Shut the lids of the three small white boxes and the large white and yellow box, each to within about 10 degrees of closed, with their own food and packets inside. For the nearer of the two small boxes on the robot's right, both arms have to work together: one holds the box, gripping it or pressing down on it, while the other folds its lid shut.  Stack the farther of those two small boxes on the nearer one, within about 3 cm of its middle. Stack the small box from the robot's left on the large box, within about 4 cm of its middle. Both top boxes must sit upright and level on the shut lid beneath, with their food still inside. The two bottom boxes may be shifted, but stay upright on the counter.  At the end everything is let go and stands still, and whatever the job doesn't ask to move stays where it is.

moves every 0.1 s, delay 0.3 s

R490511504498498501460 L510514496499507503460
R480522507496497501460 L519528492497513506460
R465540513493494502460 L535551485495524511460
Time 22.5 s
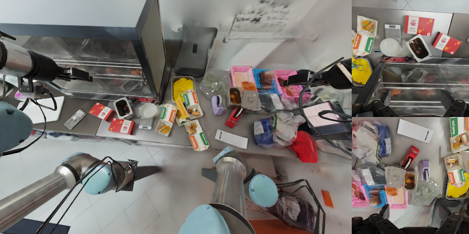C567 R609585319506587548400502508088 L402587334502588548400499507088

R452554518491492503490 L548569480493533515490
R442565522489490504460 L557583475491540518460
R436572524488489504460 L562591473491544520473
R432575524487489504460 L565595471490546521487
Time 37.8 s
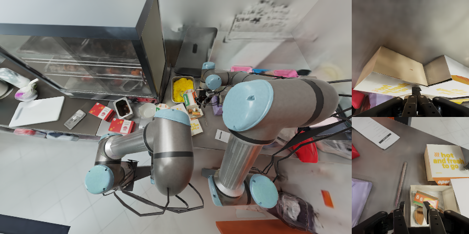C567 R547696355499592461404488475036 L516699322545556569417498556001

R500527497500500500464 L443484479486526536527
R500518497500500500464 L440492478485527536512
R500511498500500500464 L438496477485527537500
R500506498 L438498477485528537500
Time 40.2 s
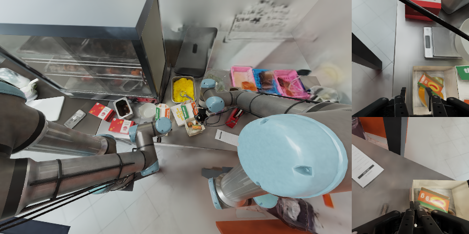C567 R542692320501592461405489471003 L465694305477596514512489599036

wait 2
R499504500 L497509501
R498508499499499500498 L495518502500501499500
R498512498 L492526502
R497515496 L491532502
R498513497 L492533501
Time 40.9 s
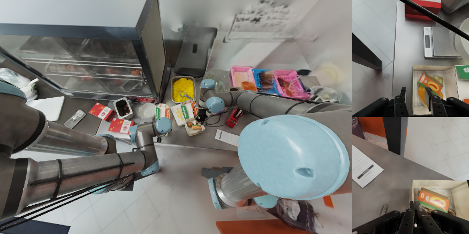C567 R542692319501592461405488471003 L465694305477596514512488599036

R498509497 L494533501
R499506498500499500524 L495530501
R499504499500500500524 L496526501
R500488499500500500524 L497519500500500501464
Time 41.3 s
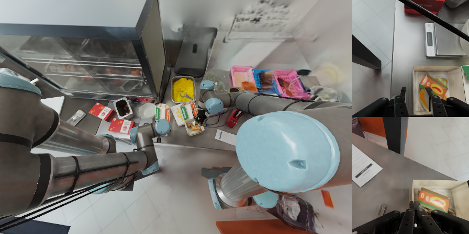C567 R542695319501592461405488471003 L463701305478596514513488599036

R500474500500500500524 L497512500500500501464
R510465519492508498513 L498507500500500501464
R519461540485516495500 L498504500
R520470564477524493474 L498502500500500500473
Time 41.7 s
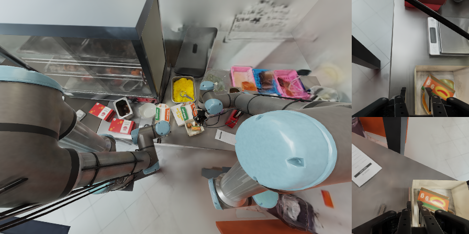C567 R542695318501592461405488470020 L463707305478596514513488598036

R518481581472529491474 L498501500500500500488
R499496590473529492474
R480508593475526492490
R463518593478523493486
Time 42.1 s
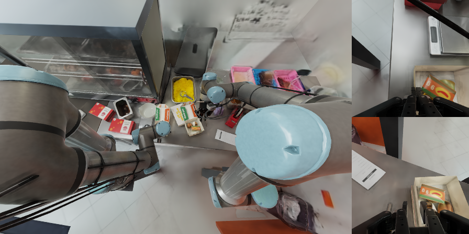C567 R545687327499587452402489482027 L463709306478596514513488598003

R452524591480521494500
R446526568483517495500
R444526545486514495500
R450522510491509497500
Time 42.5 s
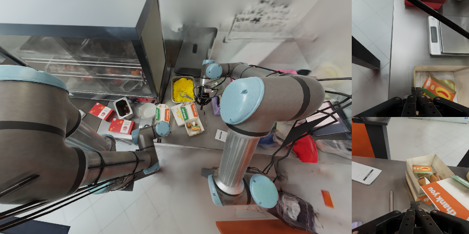C567 R542687349491576435400493507000 L462709306478596515513488598003

R457518483494506498500
R468499469497503499500
R477482462
R488459462
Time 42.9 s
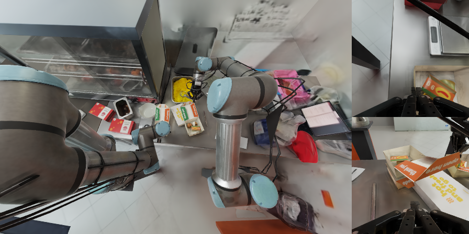C567 R528693361485567428402499520000 L462709306478596515513488598003

R497442462
R506436456
R512435450
R518446440
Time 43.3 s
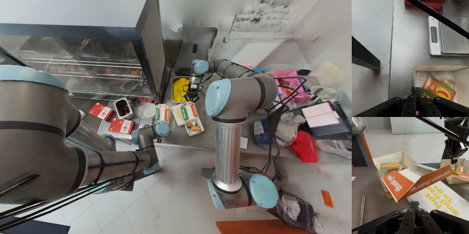C567 R523689353484566427402500521001 L462709306478596515513488598003

R523457432
R525477425 L499489499
R527494422 L499478499
R526516425 L500462500
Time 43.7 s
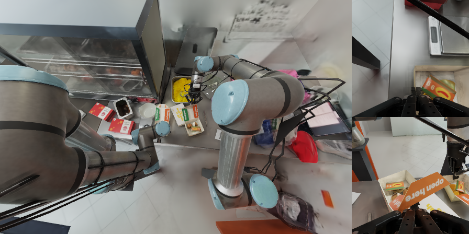C567 R525675342484566427402500521000 L462709306478596515513488598003

R524533428 L502448500
R520543442 L503440501
R516548454 L502435500
R511544468 L501443500
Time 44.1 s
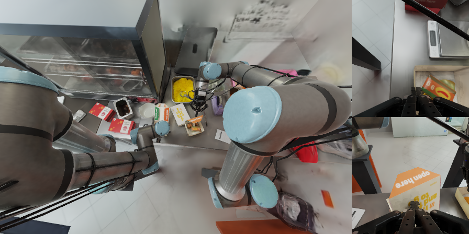C567 R532674322484566427402500521000 L462703305477596514513488599003

R508538479 L501452500
R505527487 L501467500
R503517492 L501479500
R502510496 L502488500
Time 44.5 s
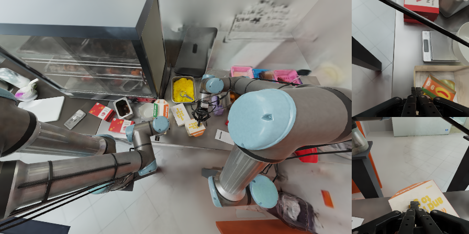C567 R535683312484566427402500521001 L462691305477596514513488599003

R501505498 L502493500
R501502499 L502496500
L502497500
L502498500
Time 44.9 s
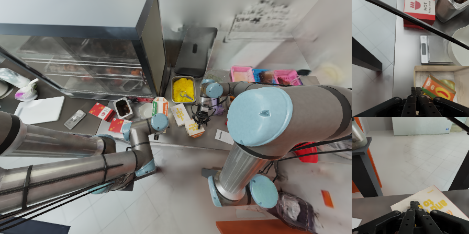C567 R536689309484567427402500521001 L462685305477596514513488599003

L502499500
L501499500
hold
hold
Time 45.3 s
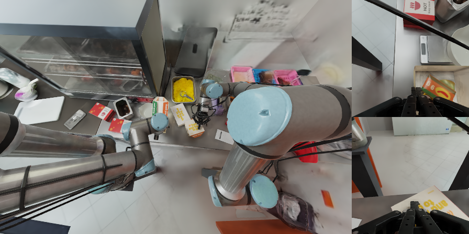C567 R536689309484566427402500521001 L462684305477596514513488598003

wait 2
R506487508 L505496508500509500498
R513475517 L511490516500517500498
R525469540500504500500 L521485529500529500498
R535468560500508500500 L528481539500538500498
R541477578500513500500 L536483549500545500498
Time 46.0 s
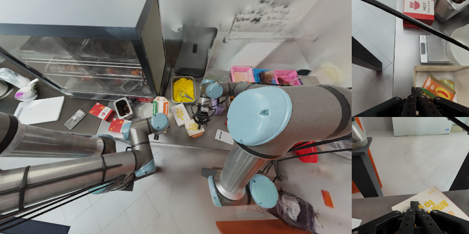C567 R537688310484566427402500521001 L463683306478596515516488598003

R544488590500516500500 L542486556500549501498
R541498599500518500500 L547492562501551501498
R536506604500520500500 L551497566501552501498
R525512607500521500500 L555504569501552500498
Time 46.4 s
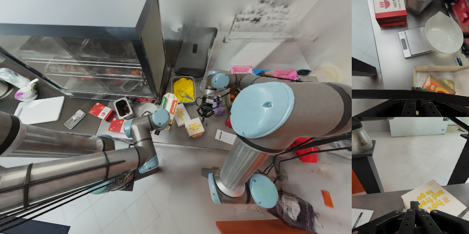C567 R545681325479566428404500528001 L470679315484597521547489588003

R515516609500522500500 L557510570501551500498
R503519607500522500500 L548526559501541500498
R494521605499522500500 L538540547501532500498
R491519587499518500500 L525544531500520500498
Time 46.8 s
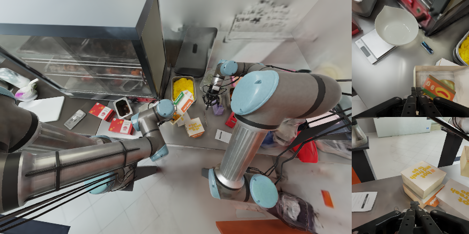C567 R552682346469566432409500542001 L482678329493596525576489564003

R491516570500515500500 L514545518500512500498
R493511546500510500500 L507533510500506500498
R495506528500506500500 L503522505
R497503515500503500500 L501512502
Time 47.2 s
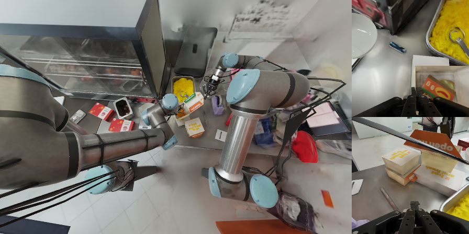C567 R552687371457566438418500557001 L492686341501596527591488539003

R499501507 L500507501
R499501504 L499504500
L498503500
L498501500
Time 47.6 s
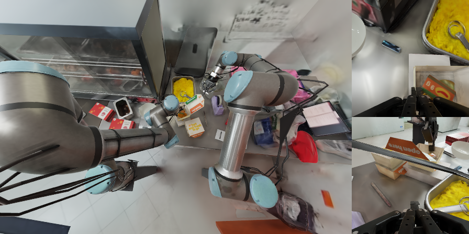C567 R551689380453566441422500562001 L494692343502596527593488536003

hold
hold
hold
hold
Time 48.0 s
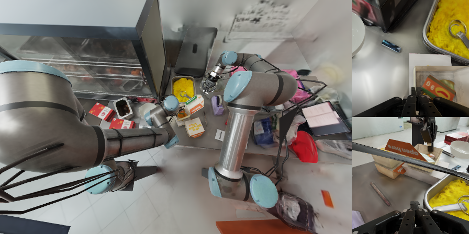C567 R551689380453566441422500562001 L493693343502596527593488536003

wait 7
L501504501
L500508502
L500512504
L499515505500501500498
L498512504
L499509503
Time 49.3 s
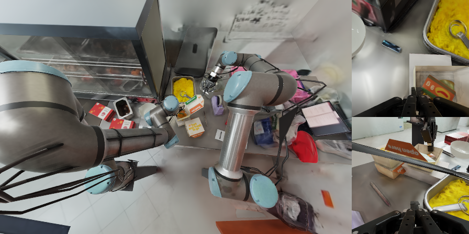C567 R551689380453566441422500562001 L493693343502596527593488536003

R492506489 L499505501500501500524
R484514478502500499500 L499504500500501501524
R474516466 L498490500500500501540
R467516457 L498477499499500501540
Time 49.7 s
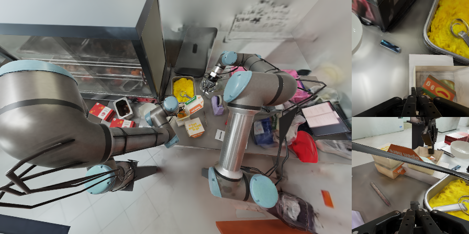C567 R551689380453566441422500562001 L493696344503596527593488535003

R464503455 L488459491500500501540
R463491456 L479445484500500500540
R463469464 L462444470500500500540
R463450471 L447448459500500500540
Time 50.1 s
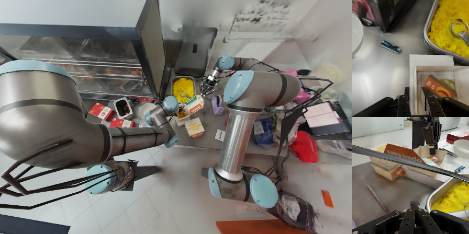C567 R546692373454567442422500562001 L493694344502596527593488535029

R457441475 L439454453500500500540
R451437475 L436459450500500500532
R441447473 L445468458500500500519
R432457471 L456476466500500500510
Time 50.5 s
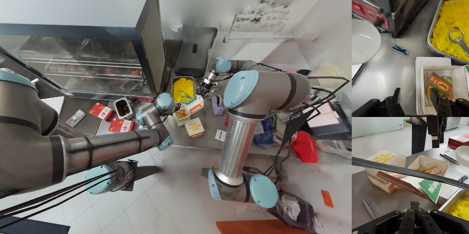C567 R536684364454567442422500562001 L483679337502596527593488535069

R426478469 L470485477
R423494467 L482492486
R426517469 L490497492
R430534470 L495499496
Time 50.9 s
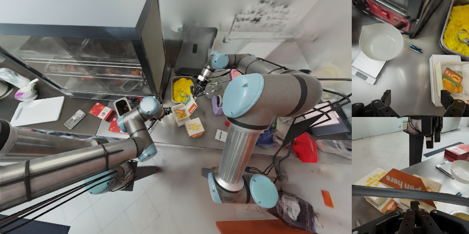C567 R523673359454567442422500562001 L472672328503596527593488535087

R443544476 L497500498
R455551481 L498501499
R469547486
R480542490
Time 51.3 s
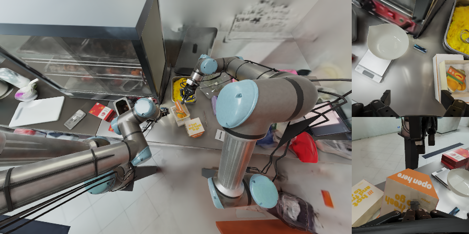C567 R506675352454567442422500562001 L469670325503596527593488535088

R488530494
R493520496
R496512497
R498507498
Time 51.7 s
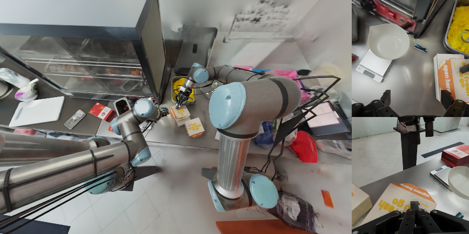C567 R497685348454567442422500562001 L468670325503596527593488535088

R505490506
R511475513
R519453524499500500540
R526435534500500500540
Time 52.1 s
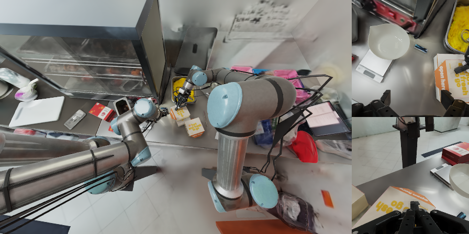C567 R496689348454567442422500562001 L468670325502596527593488535088

R525436533500500500540
R522443529500500500540
R516459520500500500540
R510473512501500500540
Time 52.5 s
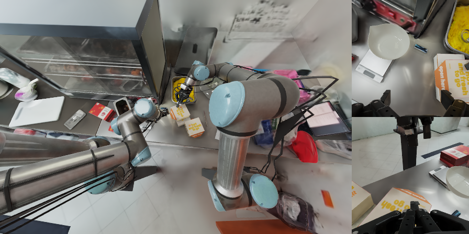C567 R499680352454567442422500562007 L468670325502596527593488535088

R506484507501500500540
R503490504501500500540
R502494502501500500539
R502495502500500500525
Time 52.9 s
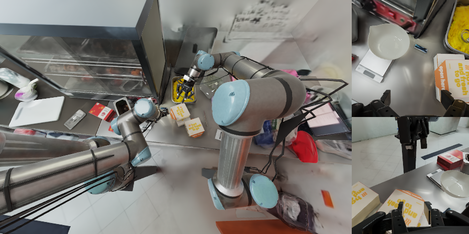C567 R503670357454567441422501562045 L468670325502596527593488535088

R501496501500500500511
R501498501500500500507
hold
hold
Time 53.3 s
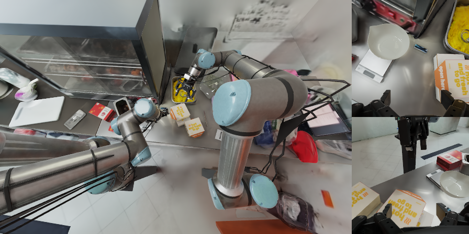C567 R504669358454567442422500562084 L468670325502596527593488535088

hold
hold
hold
hold
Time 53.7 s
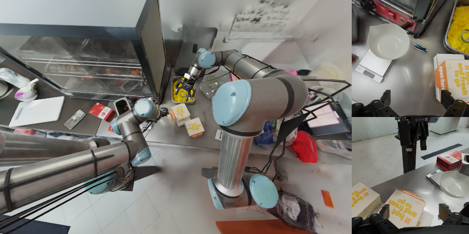C567 R504668358454567442422500562088 L468670325502596527593488535088

hold
hold
hold
hold
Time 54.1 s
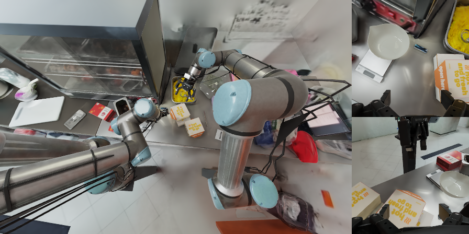C567 R504668358454567442422500562088 L468670325502596527593488535088

hold
hold
hold
hold
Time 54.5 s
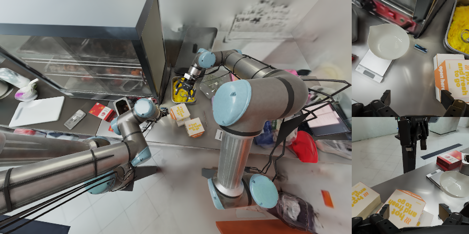C567 R504668358454567442422500562088 L468670325502596527593488535088

done
